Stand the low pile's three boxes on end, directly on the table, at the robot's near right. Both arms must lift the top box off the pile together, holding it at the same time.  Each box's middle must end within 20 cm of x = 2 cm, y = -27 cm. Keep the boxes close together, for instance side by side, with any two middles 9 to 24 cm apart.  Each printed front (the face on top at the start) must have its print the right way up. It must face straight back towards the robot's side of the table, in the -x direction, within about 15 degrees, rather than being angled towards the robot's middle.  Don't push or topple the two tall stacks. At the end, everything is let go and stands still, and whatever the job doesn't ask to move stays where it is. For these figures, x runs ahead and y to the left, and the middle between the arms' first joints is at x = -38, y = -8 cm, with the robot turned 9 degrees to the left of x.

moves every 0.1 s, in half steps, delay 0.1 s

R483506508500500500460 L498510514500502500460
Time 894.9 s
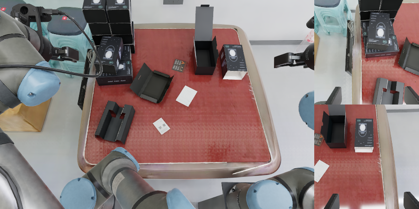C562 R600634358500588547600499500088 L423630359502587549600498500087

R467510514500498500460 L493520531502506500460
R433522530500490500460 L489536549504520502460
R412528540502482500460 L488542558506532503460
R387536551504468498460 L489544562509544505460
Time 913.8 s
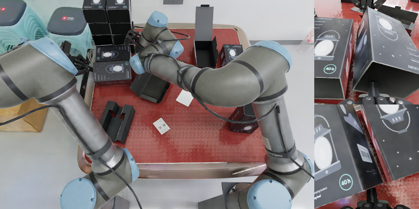C562 R464718422457590499520511597000 L417718415582556505509496400000

R487472477 L501472488545500503500
R487472477498500500500 L501476488545500503500
R489476477 L503478488547500503500
R489478477 L501480488545500503500
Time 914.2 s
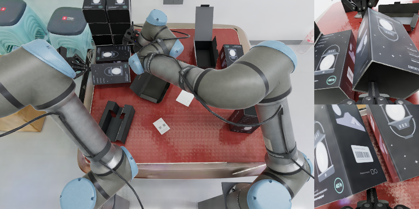C562 R463714419457590498520512597000 L416714413581555521509525404000

R490480479 L503484488545500503500
R490484481 L503486490545500503500
R490486483504498502500 L503490490547500503500
R490488483508498503500 L503490490545500503500
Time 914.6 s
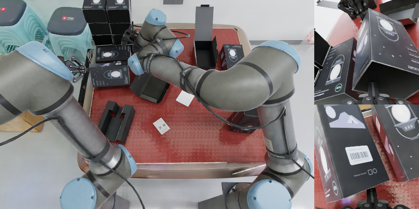C562 R463711416457590498520511597000 L415711410580547538508555417000

R490490483525498505500 L503494490545502503500
R492490483537498506500 L505494489545502503500
R492492483545498505500 L505498489547500503500
R492492485545500505500 L505502489545500503500
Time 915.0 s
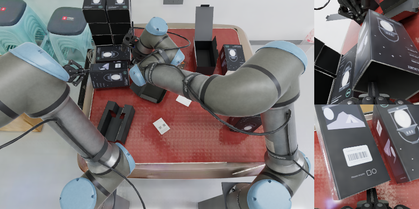C562 R462711414455589513520496598000 L415710409579537549506575434000

R492498483545500505500 L505506489543500503500
R494500483543498505500 L507510489541500504500
R494506483526498503500 L507514489524500501500
R492510485510498503500 L507518489510500501500
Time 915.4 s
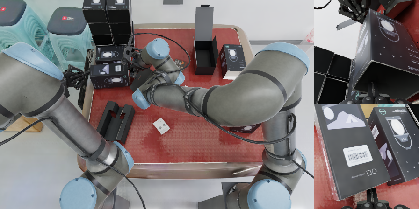C562 R463712411454580538520468593000 L415711407578524558503591458000

R491506489 L505514493
R491502493 L506508495
R491498493 L504502500
R491498493 L506502499
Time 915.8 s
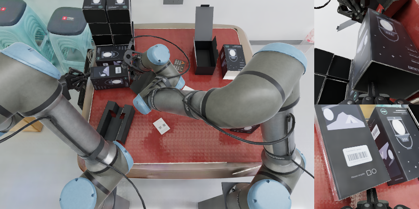C562 R463713411454580538520468592000 L415713406578524559503591459000

R491498493 L506502499
R493498493 L506502497
R493498493 L506502497
R493498493 L506502497
R491498495 L506502499
R491498495 L506502499
R499498494 L490500505498502498500
R506496495 L475500509496502498500
R515498508500496500500 L475498529474502497500
R525496523 L483498546453500497500
R519494542504488498500 L496498557437500495500
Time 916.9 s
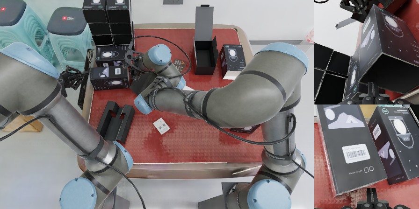C562 R464712411453580537519468593000 L412713409578528555504586450000

R510496553506480495500 L498498555435500493500
R503498564507472493500 L500498552433500493500
R503498566507470491500 L498496551431500494500
R503498568507470491500 L498498551431500495500
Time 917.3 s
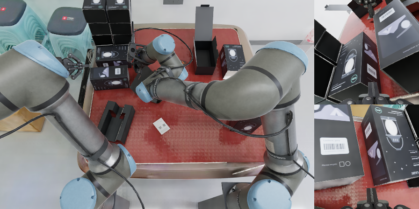C562 R466711423450580533503463593000 L411712420580547537507553416000

R503496568509470491500 L498496551431500494500
R503498568509470493500 L500498552433500493500
R503498568509468493500 L499496550433500493500
R503498566507470493500 L499498550433500495500
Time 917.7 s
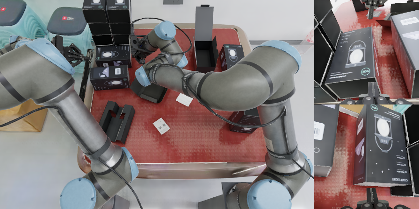C562 R466711434449581528485459590000 L410711429582555517509517402000

R503498562507472491500 L499496550431500495500
R502498552505478493500 L499498550435500495500
R503500544504482496500 L499496548437500493500
R503500532502492498500 L501498544455500495500
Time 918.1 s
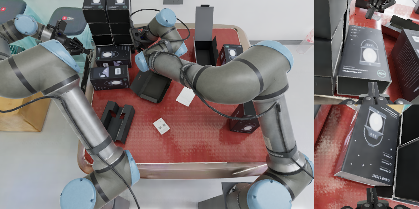C562 R466710444448582523469456584000 L409710438584554493509475404000

R503500526 L500498540470500497500
R502500514 L503500524488500499500
R503502506 L501502510
hold
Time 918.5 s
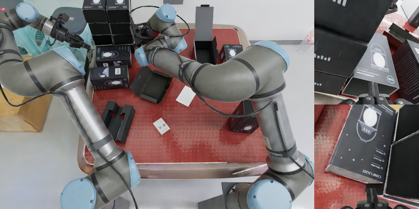C562 R466710449448582523466456583000 L409709444585551484508458410000

hold
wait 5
R496514500 L504514502
R492528501 L508528501
R488548499500498500500 L514546500
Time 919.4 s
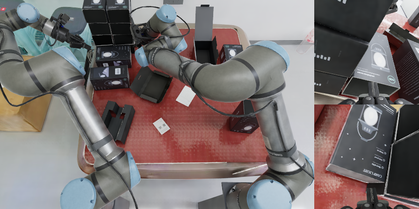C562 R466711449448582523466456583000 L410711444585551484508458410000

R486558498 L514554500
R488564497 L512560501
R488566497 L510562501
R486554498 L512550501
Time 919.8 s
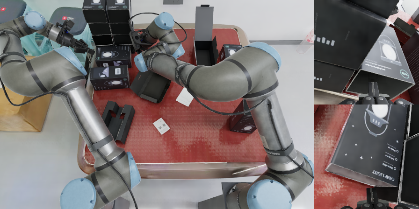C562 R464721449448582522466456583000 L412721444585551484508458410000

R483544496 L514538502
R483522496 L514520502
R484508498 L512510501
R490498499 L508502499
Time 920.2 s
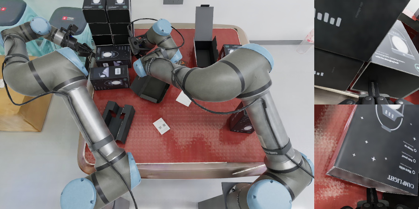C562 R462727448448582522466456583000 L414727445585551484508458410000

R492500499 L504498500
R492500497 L504498500
R492500497 L504498500
R492500497 L504498500
R492500497 L504498500
R492500497 L504498500
R492500497 L504498500
R493486491496498500500 L504484496512500501500
R492474485494498501500 L505472491526500501500
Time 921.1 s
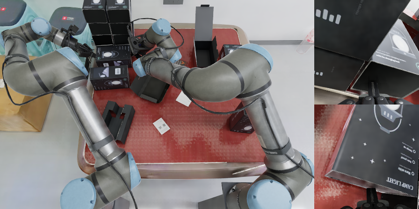C562 R462727449448583522466456583000 L415727444585551485508459409000

R494460479492498501500 L505458487539500504500
R492452479492500501500 L503458488543500503500
R493456477490500501500 L502460486545500503500
R491462477490500501500 L503464488547500503500
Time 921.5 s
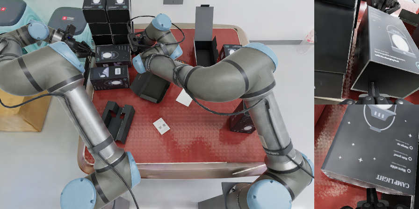C562 R462721445449584517466462586000 L415721442583555499509484402000

R492464481492498501500 L503468488547500505500
R492466481492498501500 L503470490547500505500
R492468481490498501500 L503472490545500503500
R492470483490500501500 L503474490545500503500
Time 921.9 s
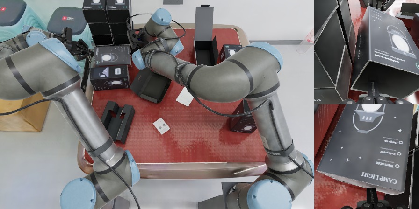C562 R463717442449585513465466588000 L415716440582556513509511401000

R492472485490500501500 L503478490545500503500
R492476483492500501500 L503480490547500505500
R492478483490498501500 L503484490545500503500
R492482485490498501500 L503486490545500503500
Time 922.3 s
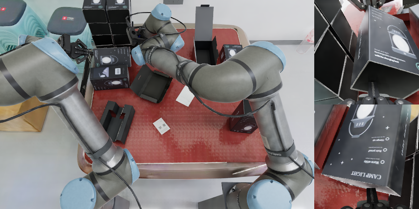C562 R463714439450586507465473590000 L415713438580551531508542410000

R492484485496498502500 L503488492545500503500
R492490485504500502500 L503488492547500505500
R492494485523500504500 L503492492547500505500
R491496487537500504500 L501494492545500505500
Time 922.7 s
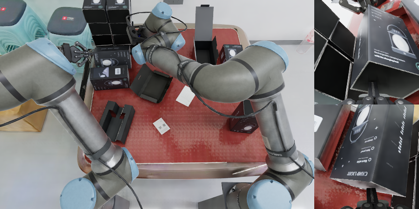C562 R463712437450586507465473590000 L416712436579543543507564423000

R491500487545498505500 L501498492545502503500
R491500489545498505500 L501500492545502503500
R493504489543498503500 L503506492545500503500
R493506489543500503500 L503510492541500504500
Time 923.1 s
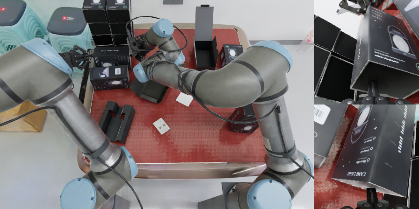C562 R463713436448580529466449579000 L416711435579531554505584445000

R493508487526498503500 L503514490525500503500
R491512487510498503500 L501518490510500501500
R491510489 L503514494
R491506493 L502508498
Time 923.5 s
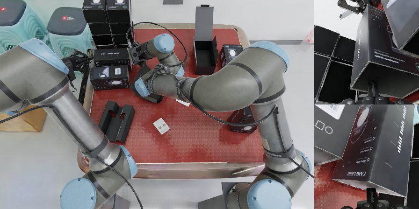C562 R463716435447574541467437571000 L416714433578524558504591458000

R491500495
R491500495
R491500495
R491498495
R491498495
R491498495
R498500496500498500540 L496500498500500500540
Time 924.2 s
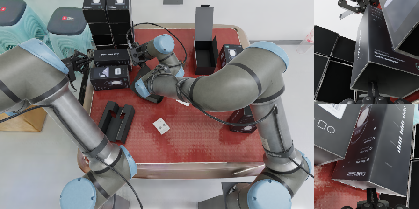C562 R463716434447574541467437571000 L416714433578524558504591458000

R504500496500498500540 L490500499500500500540
R504498496481502512540 L460502486475504493540
R504494498462504524540 L431502477450506487540
R502488502451506530540 L445498456436506485540
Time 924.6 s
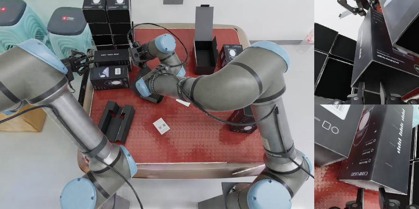C562 R464715434442574533472443577037 L410715431580528553507583445037

R502492500451506528540 L482498444436506485540
R498490500453506527539 L511498434434506483538
R496492498453506529526 L513498436434506483526
R494490499453504529514 L517498436434506483514
